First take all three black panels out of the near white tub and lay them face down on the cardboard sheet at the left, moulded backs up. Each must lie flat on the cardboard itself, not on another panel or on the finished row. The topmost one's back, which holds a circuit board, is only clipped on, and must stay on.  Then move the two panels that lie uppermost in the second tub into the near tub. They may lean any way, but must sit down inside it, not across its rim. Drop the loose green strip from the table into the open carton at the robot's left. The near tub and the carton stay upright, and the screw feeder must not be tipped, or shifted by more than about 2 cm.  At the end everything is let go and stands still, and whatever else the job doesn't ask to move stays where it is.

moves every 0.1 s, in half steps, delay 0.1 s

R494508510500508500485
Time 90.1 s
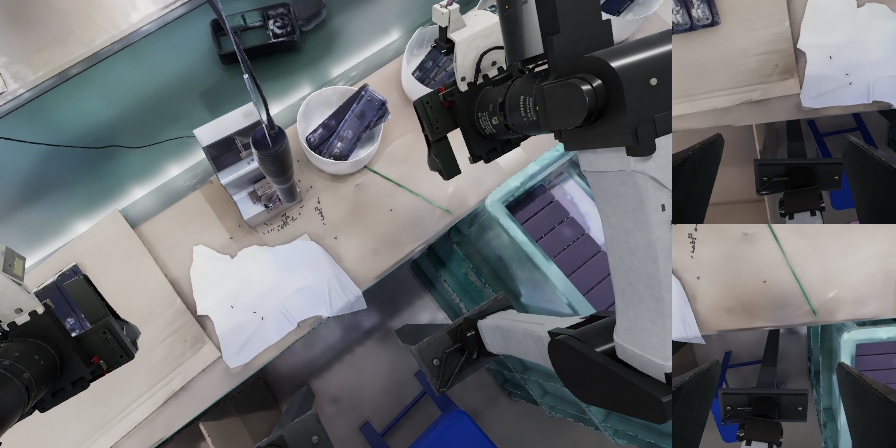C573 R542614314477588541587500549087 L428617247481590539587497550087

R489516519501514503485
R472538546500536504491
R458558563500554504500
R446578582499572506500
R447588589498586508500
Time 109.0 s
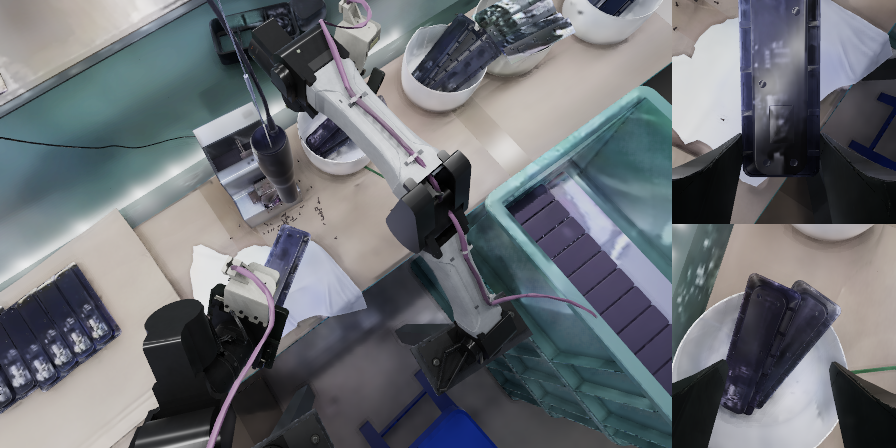C573 R509653361553560560579490440077 L465649259517574565597501474055

R510484529522506483500 L357554501500430496490
R508490514514504488500 L357572498495426492490
R506496510510504492500 L355582497492424490490
R502500508509502493500 L356582496491422488490
R502500508509502493500 L354580495493420489490
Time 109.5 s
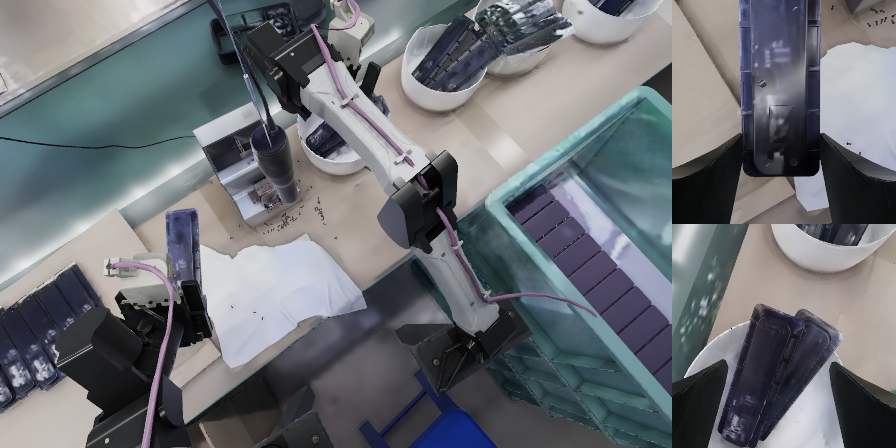C573 R511650363557553563578490438077 L432656266481568571597502524055

R501504505506502494500 L365578492493422489490
R502506501 L372568491496424491490
R502510501 L395562489497444493490
R500510500 L410556486499462497490
R500506500 L440554483498480499490
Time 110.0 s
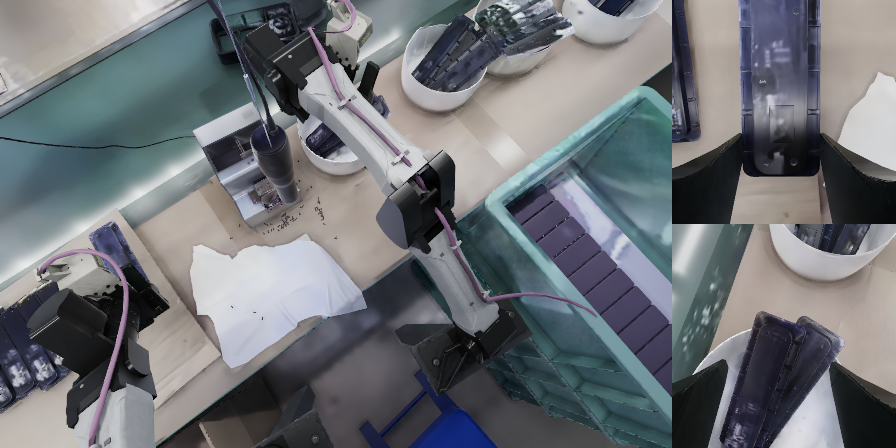C573 R511650364559550564577490437077 L407670266457570557579499561055

L464550483497490498490
L486536485497496498490
L498528485495498497490
L506522485495500497490
L506522485493500496490
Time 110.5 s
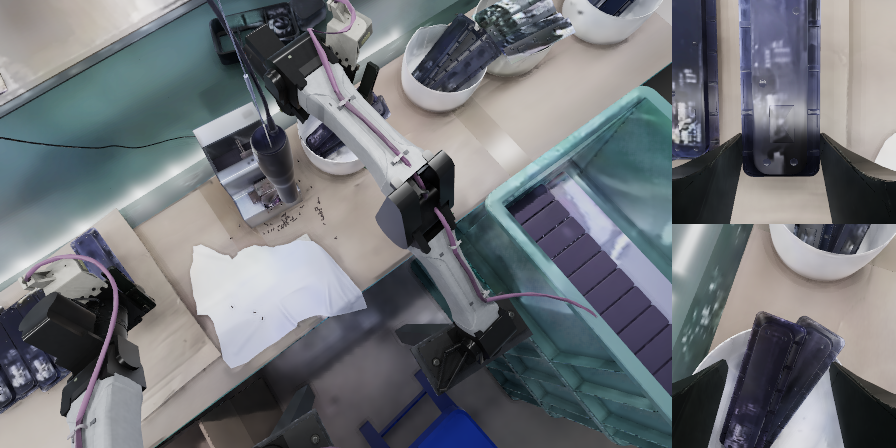C573 R511650364559550564577491437077 L401673266454569556577499564055

L506522485493500496490
L506522485495500497490
L506520485495500497490
L508520486495500497490
L508514491
L506510494
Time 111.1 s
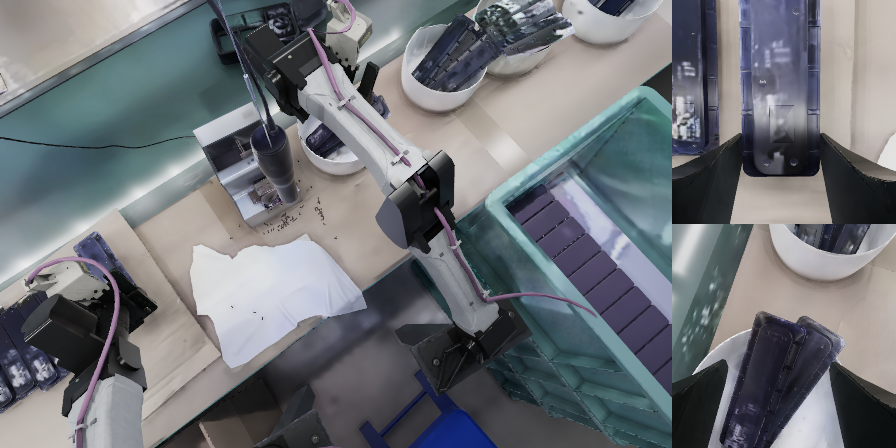C573 R511650364559550564577491437077 L402675265455570555576498565055

L502506497
hold
hold
hold
hold
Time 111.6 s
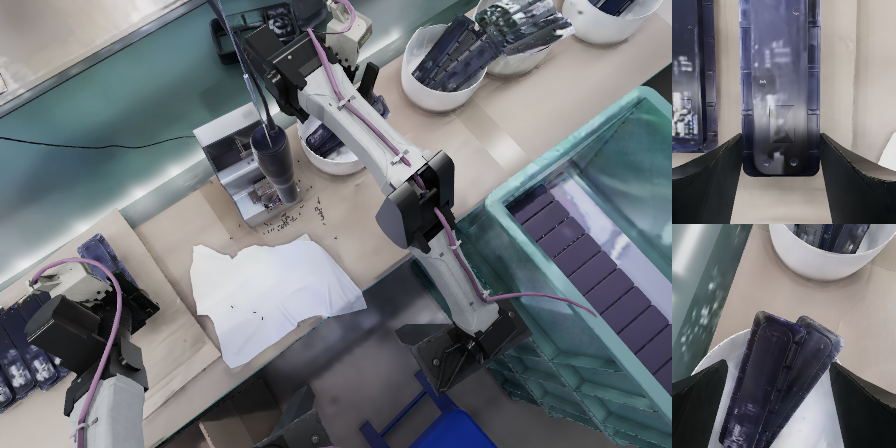C573 R511651364559550564577490437077 L402676264455571555577499564055

R498512508500498493482 L500510500
R496524514499496486482 L500522500
R493538524500494477489 L500532500
R492536530501492470500 L501536498
R495524525504492474500 L501530498
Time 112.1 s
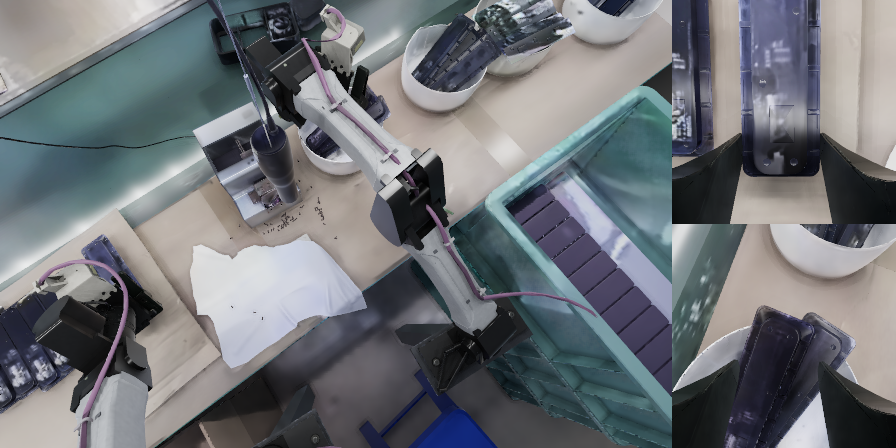C573 R510660366562546563577481439059 L402681264455571555577499564055

R500512516503494479500 L501522498
R506498506500496484500 L500514500
R508502502498496487500 L497510501
R504508500496498491500 L497510501
R507502497496498491500 L499508502
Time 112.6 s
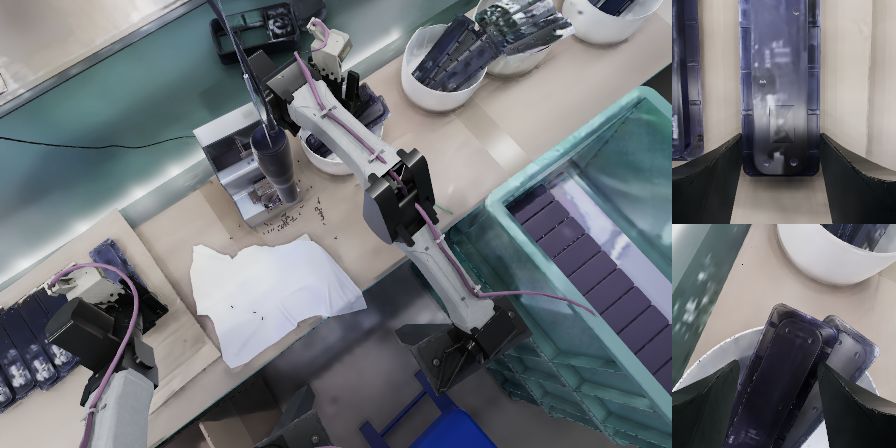C573 R510665368564542565577473441059 L402685264455571554577499564055

R503494499 L499508502
R503498502 L497506501
R504500500499500497500 L499504502
R503502499
R503500499497500505500
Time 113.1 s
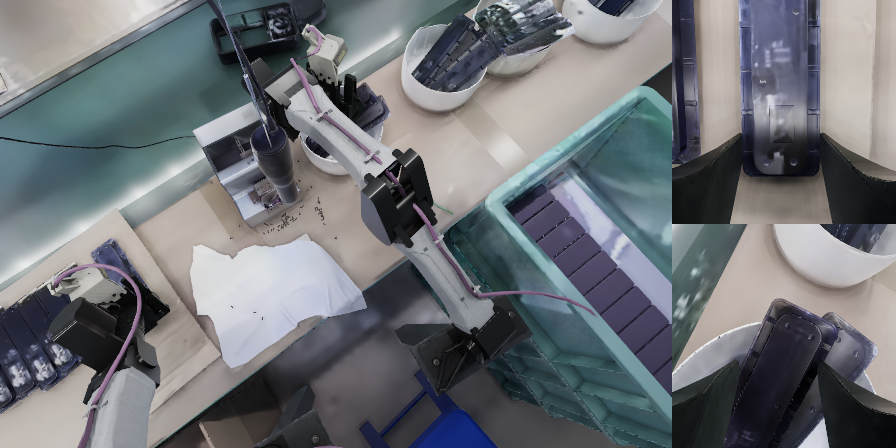C573 R510666368565539565576470442059 L402686264455571554577499564055

R503500499497500505500
R503500499497500505500
R501500498495502509500
R499500497495502509500
R497500501497502510500
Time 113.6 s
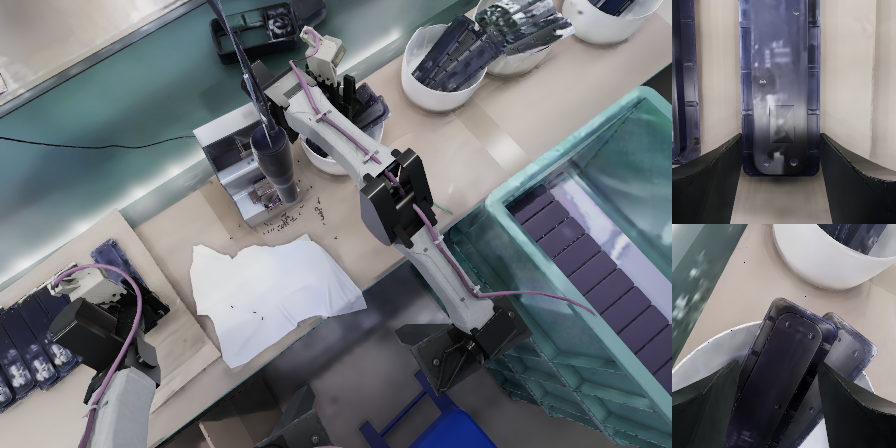C573 R510666367565540565576468444059 L402686264455571555577499564055

R499498506501502505500
R503494507
R508496507
R509496505
R509494505
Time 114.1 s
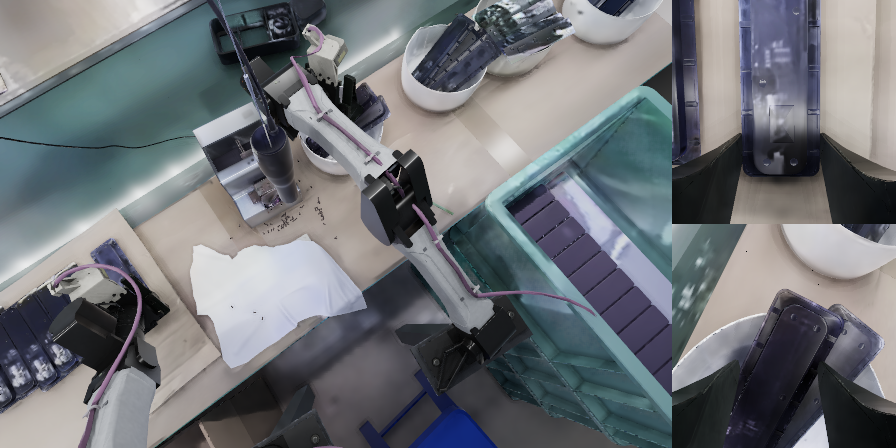C573 R509666367563543564577471443059 L402686264455571555577499564055

R507494504
R507496504
R505496503
R504498500
hold
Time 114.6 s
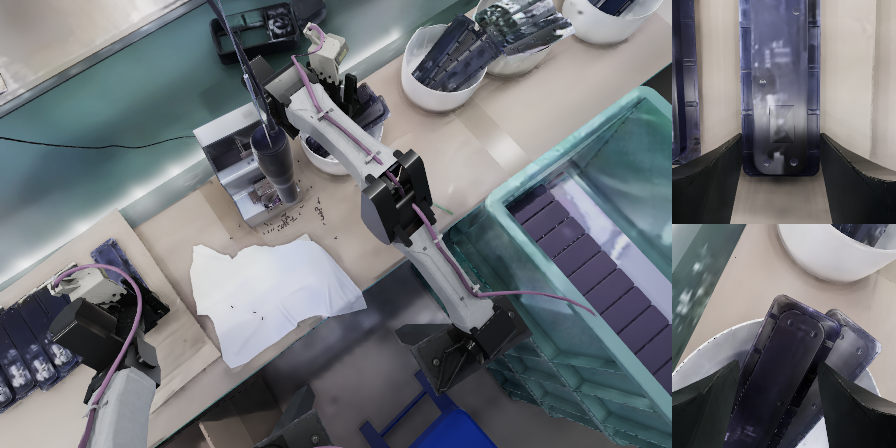C573 R509666368564541564576471443059 L402686264455571555577499564055

hold
hold
hold
R499502497498498499480 L500500500499502497519
R499502497498498499480 L500500500501502498519
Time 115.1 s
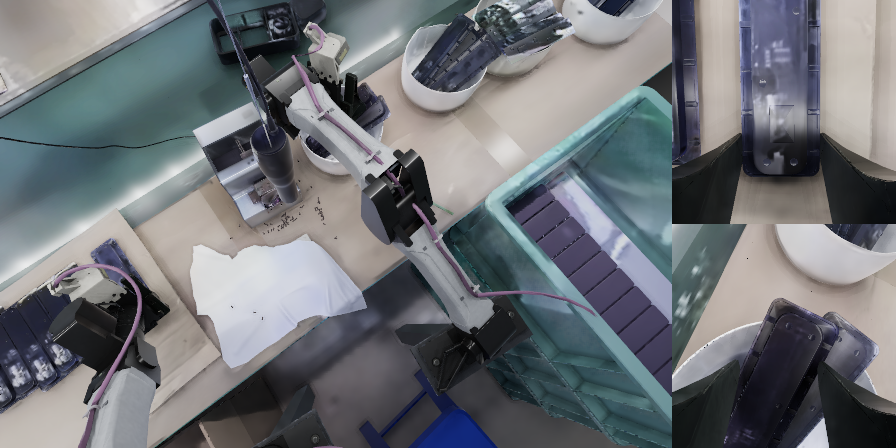C573 R510666368565540565576469442051 L402686264455571554576499565058

R497502498498498503488 L500500500501502498515
R494502494496498507494 L508500507
R494502494496498507494 L508500507
R494502494494498506494 L506500506
R493500496495498504504 L506500506
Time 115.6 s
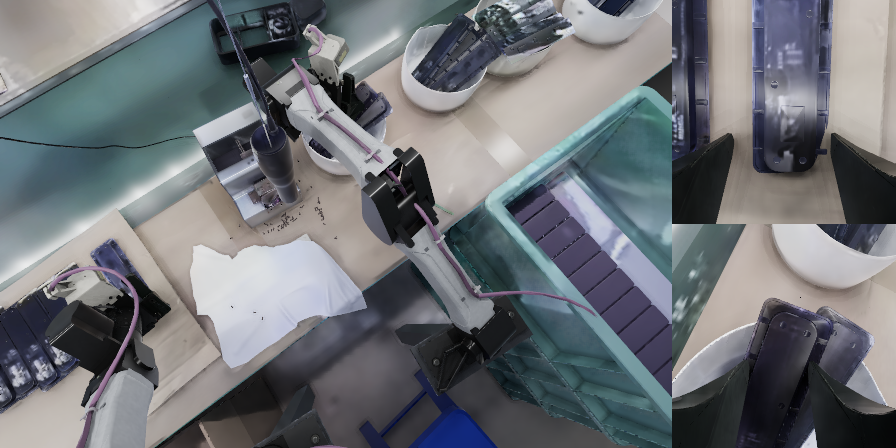C573 R510666368565539565576470442044 L401686263454571554575499566072

R495500497 L506500506
R495498497 L506500506
R497498498 L504500505
L502500504
L502500504
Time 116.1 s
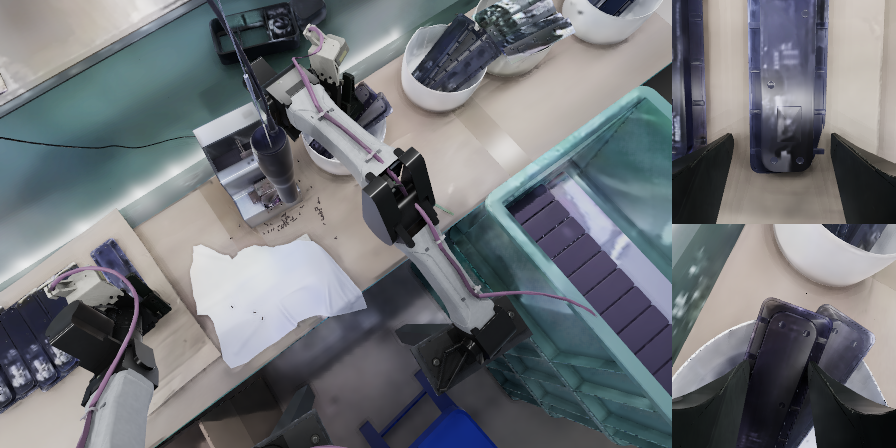C573 R510666367565540565576469443044 L401686263455571555576499565072

hold
hold
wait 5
R500496500
R500492500
R499490502
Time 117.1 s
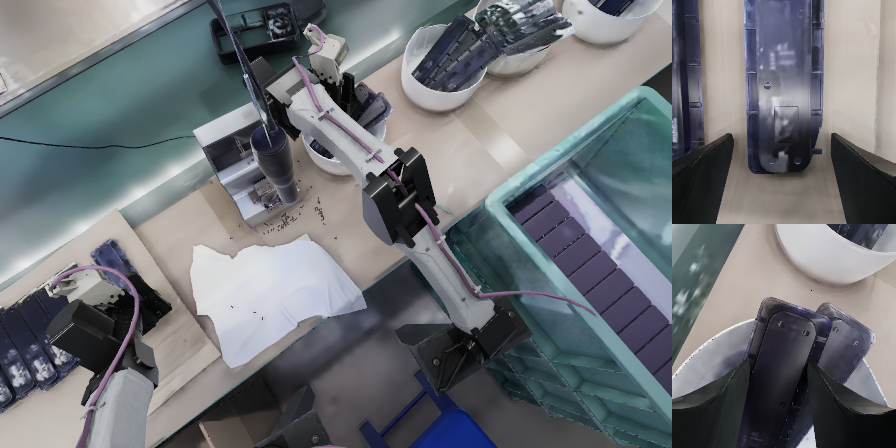C573 R510666367564541565577469443043 L402686264455571555577499564072

R499486502
R500486504
R500486507507502497500
R502486508507502497500
R502490513509502496505
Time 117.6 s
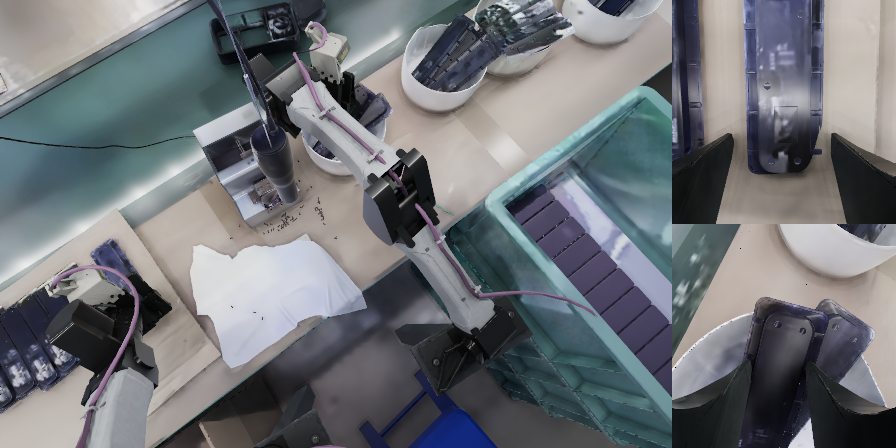C573 R509664366562546564578471444039 L402686264455571555577499564072

R506506510509502493505
R507506509508502491500
R508506507506502490505
R500500500500500500500
R500500500500500500505
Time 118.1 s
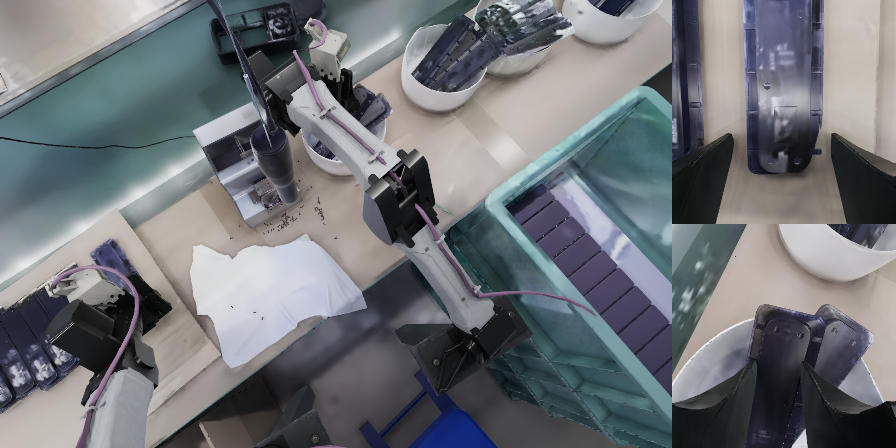C573 R509664367563544564577471444031 L402686264456571555577499564072

R498500499499500502505
hold
R497500501501500503505
R496500500
R497500501499500502505
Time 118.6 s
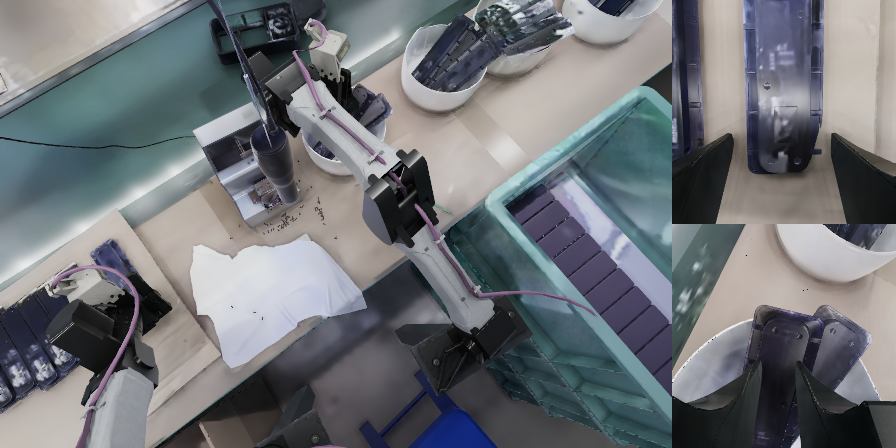C573 R509664367563544564577471444023 L402686264456571555577499564072

R497500501499500502505
hold
R498504499499500502506
R498504499
hold
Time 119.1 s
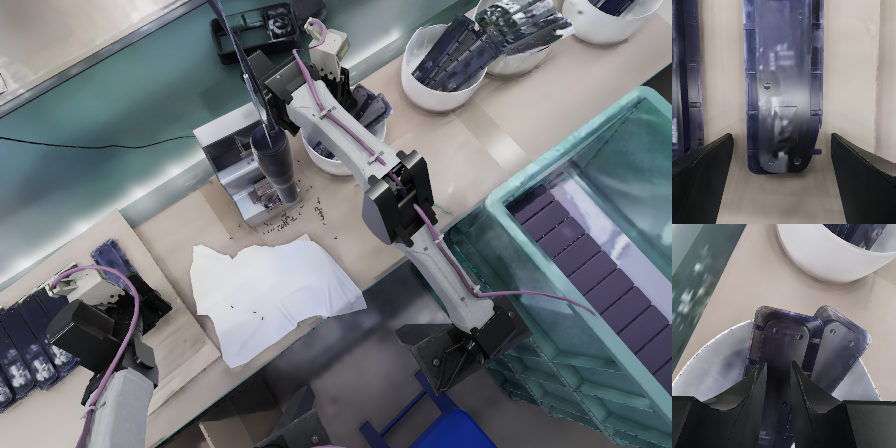C573 R509663367563544564577471444017 L402686264456571555577499564072

hold
hold
R500502500500500500534 L497484501502500504500
R500502500500500500534 L495470504506500506500
R500500500500500500520 L490438508512500514500
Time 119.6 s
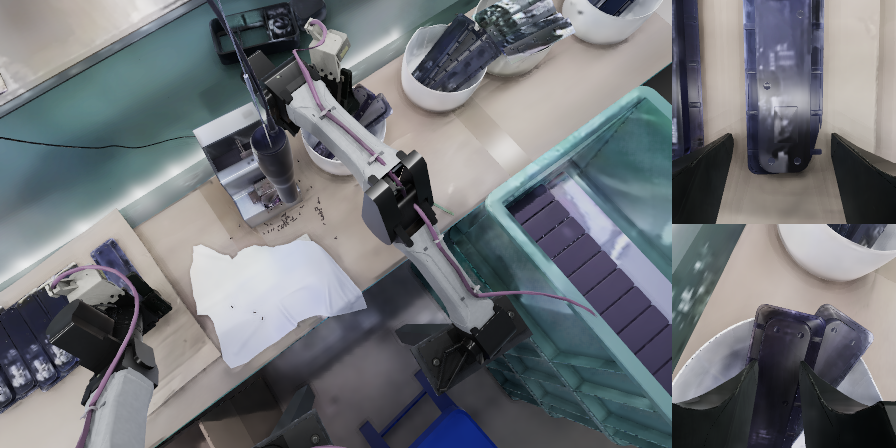C573 R509664367563544564578471444050 L402686264456571555577499564072

L488406512518500520500
R499504497 L480370509525498529500
R499510497 L476354505527494532500
R503512495498500499500 L479378497522494529500
R503506495 L482406491516494524500
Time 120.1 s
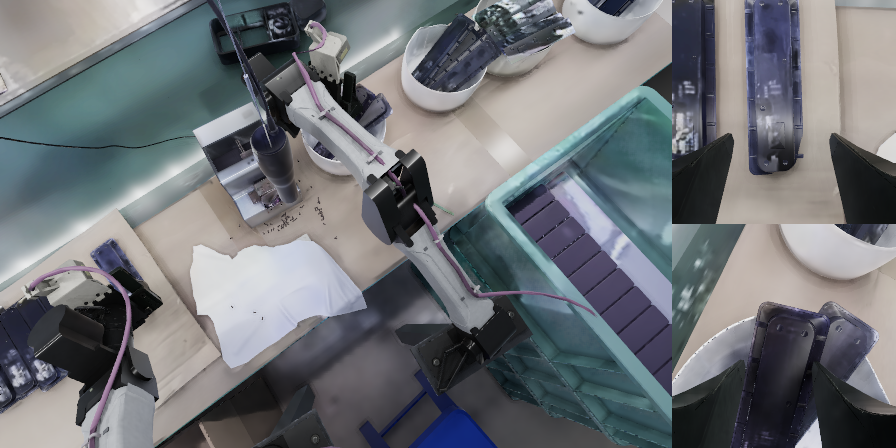C573 R509667367563544564577470444050 L401667268450557565578498562072

R501498494 L485440491509494517500
R501500494498500499500 L484460488504492512500
R501500494 L484468488503492511500
R501500494 L484468488503492511500
R500500496 L484468488503494511500
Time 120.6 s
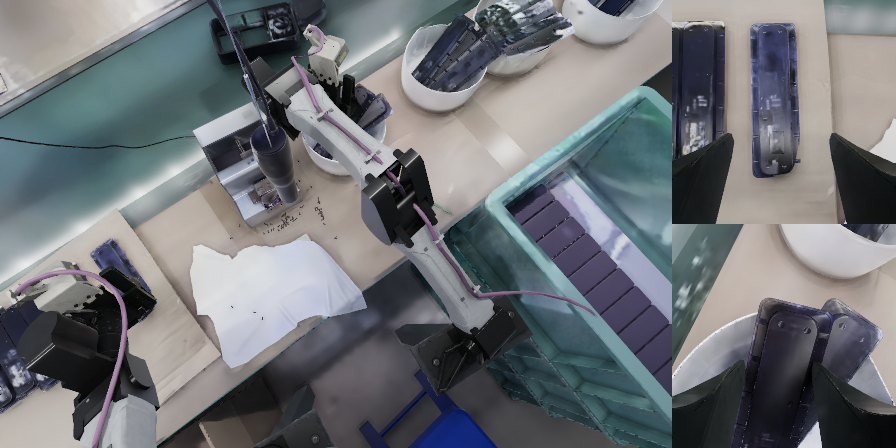C573 R509667367563543564577470444050 L401664268449554567578498562072

R500500496 L484468488503494511500
R502500497 L484472488503494511500
R502500497 L486482489500494507500
R500500496 L489492491499496506500
R500500496 L490496494
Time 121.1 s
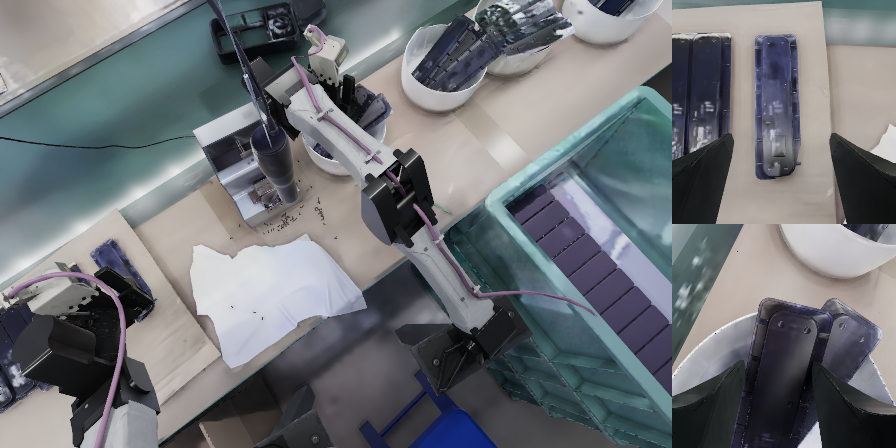C573 R509667367564543564577471443050 L401660267446551567578499563072

L493498496
L495498497
L497498498
hold
hold
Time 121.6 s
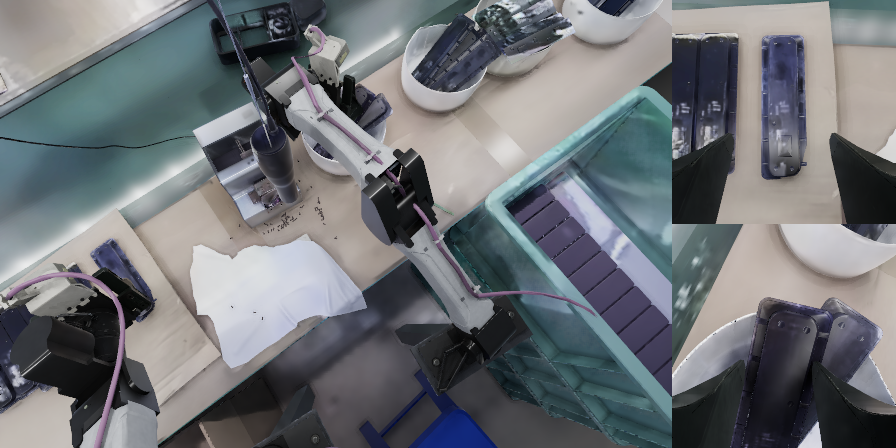C573 R509667367564543564577471443050 L400660267445551566577501564072

hold
hold
hold
R501500494496496500490
R502498492493490500490
R501496494489484498492
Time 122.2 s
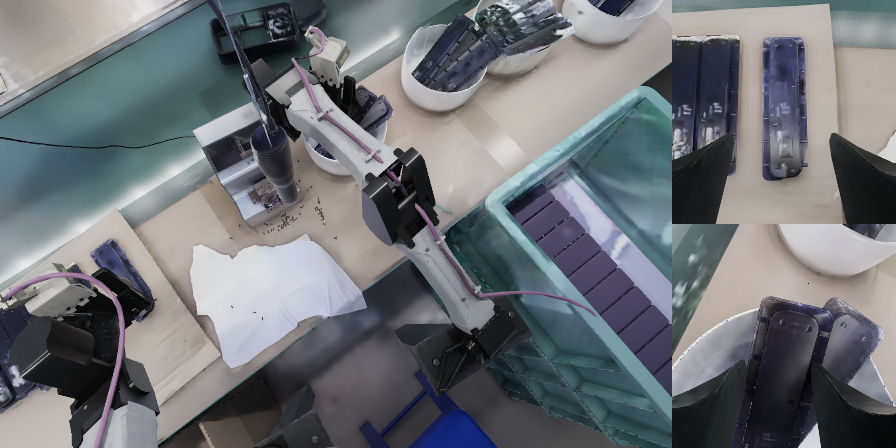C573 R510667366563544564577470444048 L400660267445550567577501563072

R500498496482476494493
R497498501482474491500
R497498498480474490500
R498498499483478490500
R498498499486482492500
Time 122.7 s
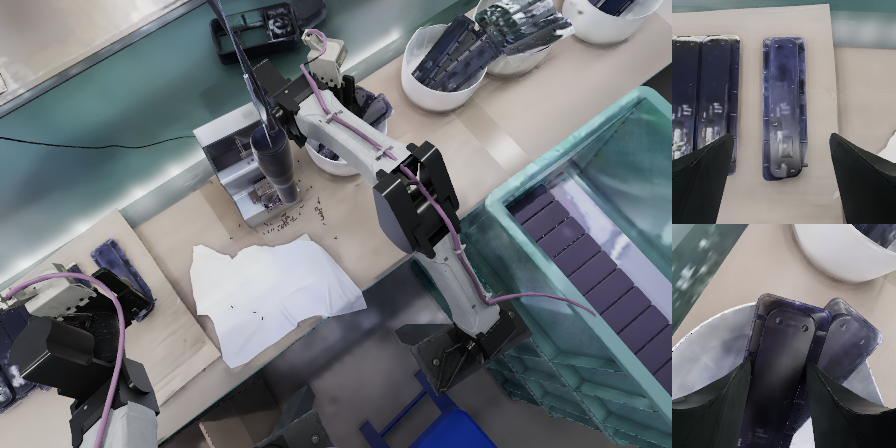C573 R509667365555547569583465457042 L400660267445550567577501563072

R500498500491490495500
R502498501495496497500
R502498501502508501500
R501496503510518503500
R496498511518526509500
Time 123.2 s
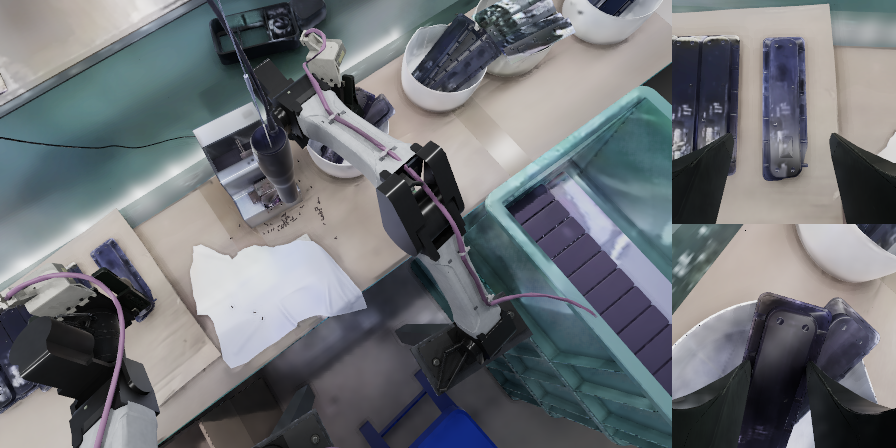C573 R510667363555550567583461460042 L400660267445550567577501563072

R489500522529528510500
R492498525532524512500
R494496526532518510500
R495494525526512506500
R496494523521508503500
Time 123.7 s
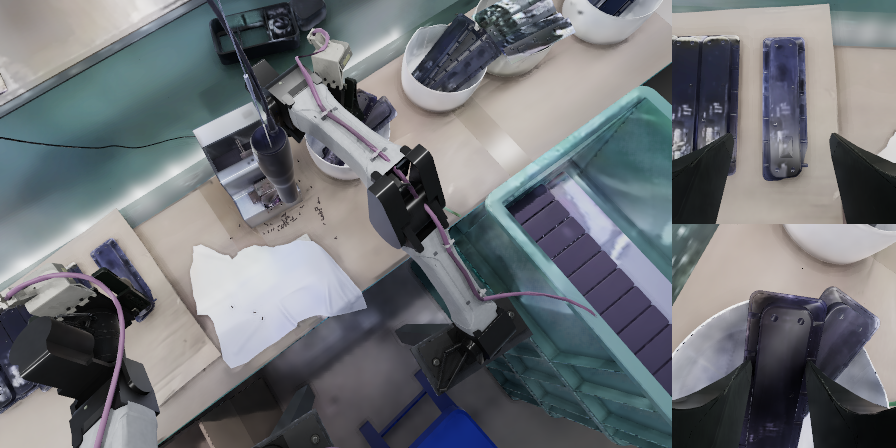C573 R510667362562549561579467448041 L400660267445550567577501563072

R496494523518506501500
R496494523516504500500
R494494522516504500500
R497494517513502498500
R497496512510502499500
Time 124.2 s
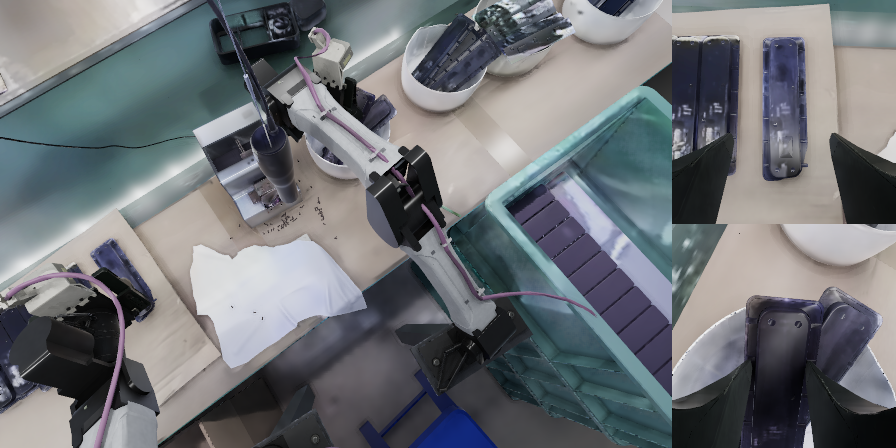C573 R510667364562548562578470445041 L400660267445550567577501563072

R500498507505502499500
R500500504
hold
hold
hold
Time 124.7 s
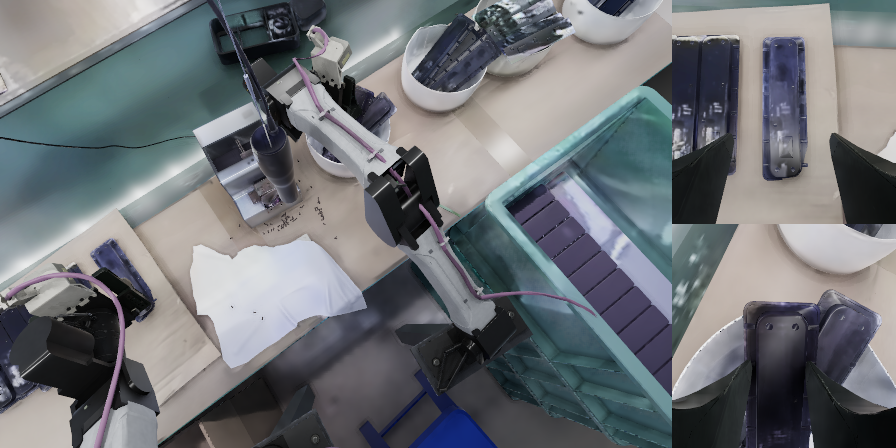C573 R510666365563544564577472443041 L400660267445550566577501563072

hold
hold
hold
hold
R499502497498498499475
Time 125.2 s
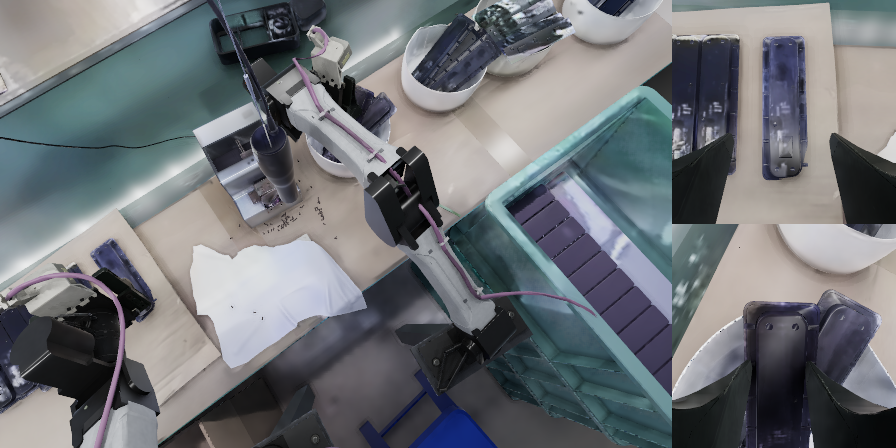C573 R510666365563544564577472443041 L400660267445550566577501563072

R499502497498498499475
R501504498497498501480
R501502498497500501480
R500504496497500501480
R498502496
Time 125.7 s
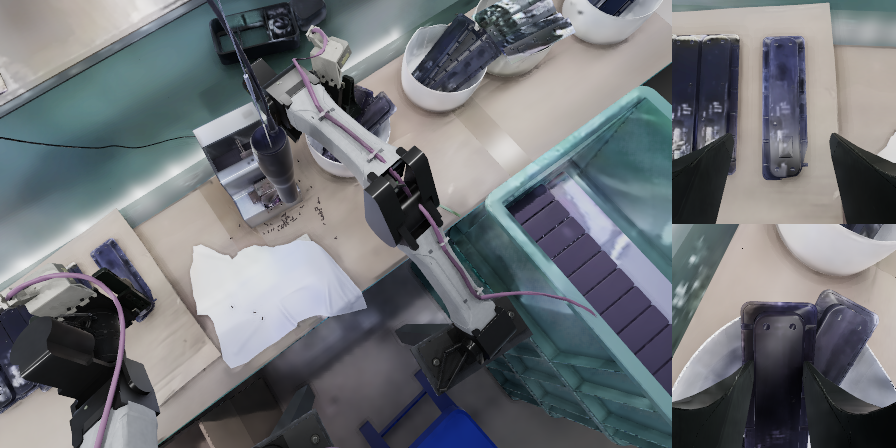C573 R510666365563544564577472443037 L400660267445550566577501563072

R499504497
R503496502
R507490509
R509478512
R512468519
R519446523502498501490
R523426523
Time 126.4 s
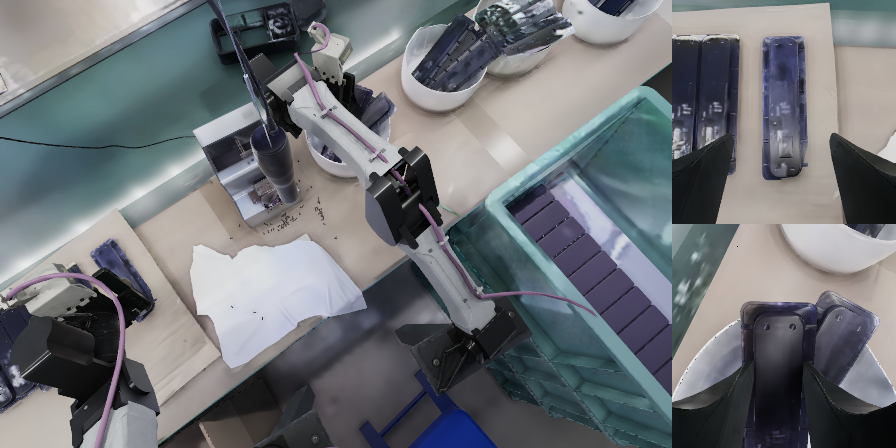C573 R510665366562547563578472444037 L400660267445550566577501563072

R529406515503496499490
R525386513508496502490
R526376499507494504490
R525348494514492508490
R524352491514492508490
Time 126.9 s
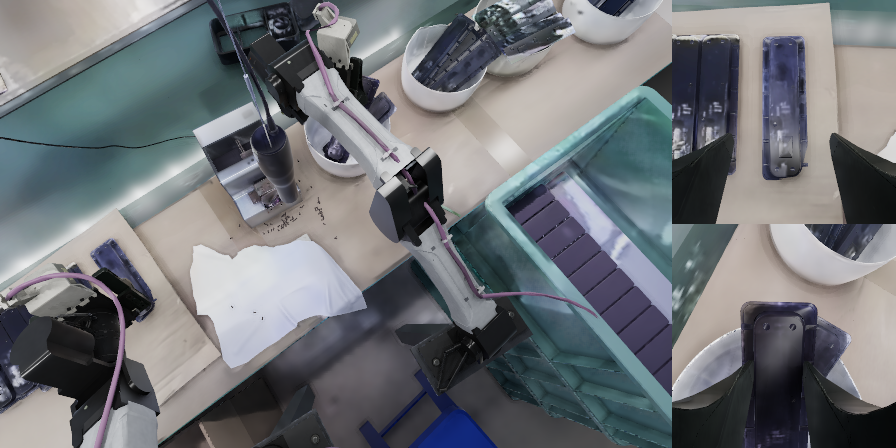C573 R512657366560550562580469449037 L400660267445550566577501563072

R526364492515494506490
R523404497512498503490
R521436501509500501490
R519446504509502501490
R518448506511502502490
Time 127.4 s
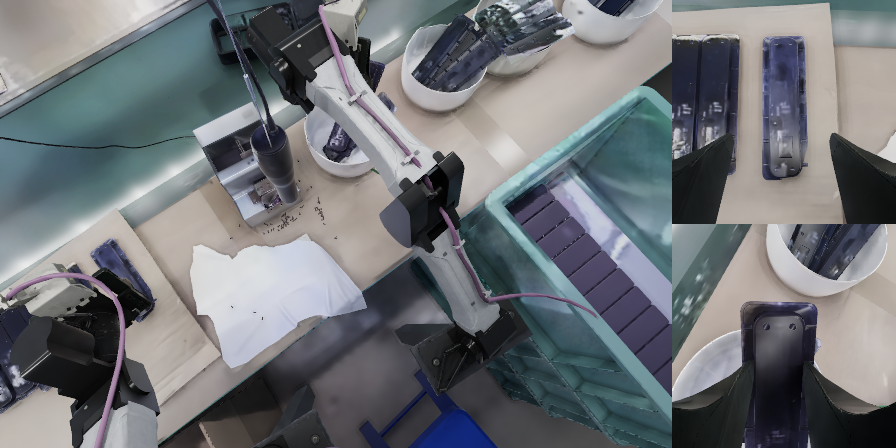C573 R513645364555552565583472451037 L400660267445550566577501563072

R516452507512502500490
R516464507510502499490
R516464505510502499490
R515466502508502498490
R513466498508502498490
